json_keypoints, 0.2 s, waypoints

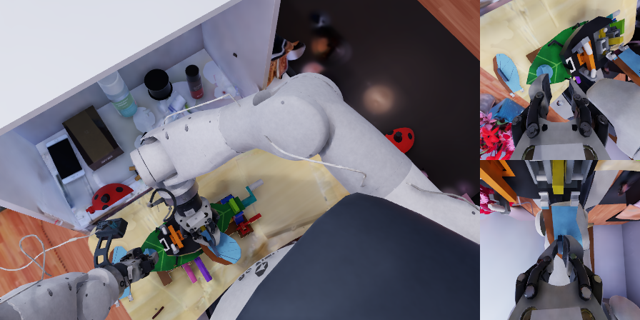R 244 43 238, -67 4 -74, -6 -100 0, 7. L 305 183 175, 14 -50 -85, -44 -80 40, 33. Camera 131 39 1150, 25 -17 -95, -57 -82 0
{"right": {"points": [324.1, 37.9, 327.0, 245.0, 56.3, 237.6, 243.4, 29.2, 237.6]}, "left": {"points": [287.7, 242.7, 277.2, 293.1, 161.2, 185.4, 316.5, 203.9, 164.2]}}

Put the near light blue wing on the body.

{"right": {"points": [324.0, 37.1, 316.0, 244.7, 52.0, 226.7, 243.6, 32.0, 226.6]}, "left": {"points": [287.6, 242.4, 277.3, 292.7, 160.5, 185.6, 316.6, 204.1, 164.0]}}
